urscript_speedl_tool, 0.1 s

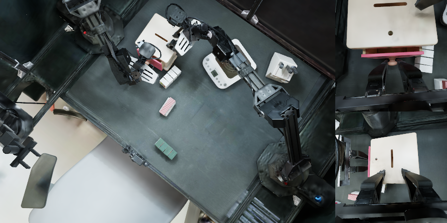R 14 1093 440, -62 76 21, 52 20 83, 42. L -82 1170 372, 29 81 51, 85 2 -53, 22. Camera 1218, 0 99 15, 100 0 0

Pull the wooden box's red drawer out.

speedl(in_tool([0.000, 0.000, 0.000, 0.00, 0.00, 0.00]), a=5) # right
rq_move(84) # right
speedl(in_tool([-0.115, 0.001, -0.083, 0.00, 0.00, 0.00]), a=5) # left
rq_move(209) # left
